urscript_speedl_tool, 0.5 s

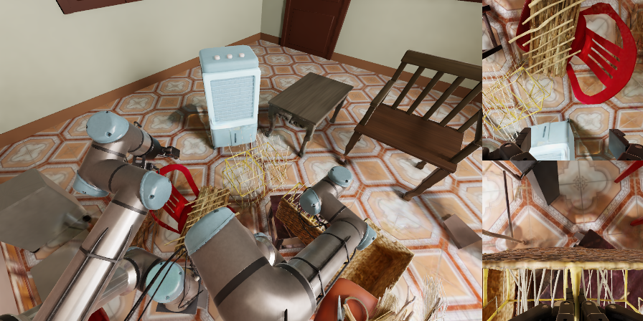R 331 830 375, 0 100 0, -68 0 74, 7. L -295 546 488, 5 87 48, -100 2 6, 88. Camera 1424, 0 76 65, 100 1 0

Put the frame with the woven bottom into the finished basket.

speedl(in_tool([-0.178, -0.114, 0.023, 0.00, 0.00, 1.08]), a=5) # right
rq_move(254) # right
speedl(in_tool([0.000, 0.000, 0.000, 0.00, 0.00, 0.00]), a=5) # left
rq_move(0) # left
